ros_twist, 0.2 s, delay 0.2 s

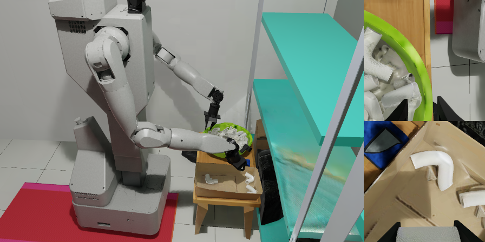R 618 -24 128, 34 28 -90, 66 -75 2, 44. L 421 232 192, -21 -27 -94, -97 -2 23, 25. Base. Camera 494 -1392 1350, -12 82 -56, 99 14 0

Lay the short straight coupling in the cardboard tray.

right_twist: {linear: {x: -0.054, y: 0.010, z: -0.181}, angular: {x: 0.06, y: 0.12, z: -0.05}}
right_gripper: {position: 0.000}
left_twist: {linear: {x: -0.030, y: 0.052, z: -0.013}, angular: {x: 0.12, y: -0.11, z: -0.20}}
left_gripper: {position: 0.025}
cmd_vel: {linear: {x: 0.000, y: 0.000}, angular: {z: 0.00}}
